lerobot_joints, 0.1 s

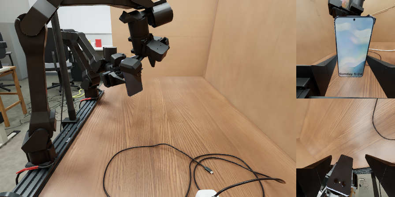R joints 24 97 101 -76 -18 60, 306 -50 249, 13 40 -91, -52 -75 -41, 86. L joints -28 58 9 47 22 12, 247 42 199, 64 -77 -4, -76 -62 -19, 72. Camera 315 -670 397, 0 93 -38, 100 0 0
{"right_j1.pos": 24.2, "right_j2.pos": 96.7, "right_j3.pos": 100.6, "right_j4.pos": -76.2, "right_j5.pos": -18.1, "right_j6.pos": 60.3, "right_grip.pos": 100, "left_j1.pos": -28.4, "left_j2.pos": 58.3, "left_j3.pos": 9.2, "left_j4.pos": 46.8, "left_j5.pos": 22.4, "left_j6.pos": 11.9, "left_grip.pos": 84}

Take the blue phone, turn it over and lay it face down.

{"right_j1.pos": 28.2, "right_j2.pos": 102.0, "right_j3.pos": 105.6, "right_j4.pos": -82.3, "right_j5.pos": -22.4, "right_j6.pos": 71.4, "right_grip.pos": 100, "left_j1.pos": -28.4, "left_j2.pos": 58.3, "left_j3.pos": 9.2, "left_j4.pos": 46.8, "left_j5.pos": 22.4, "left_j6.pos": 11.9, "left_grip.pos": 37}
